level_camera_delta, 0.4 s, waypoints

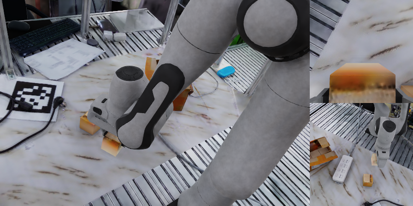R 40 710 523, 0 100 0, -91 0 42, 57. Camera 815, 17 69 70, 97 -24 0

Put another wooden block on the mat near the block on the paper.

R492536500500500501494
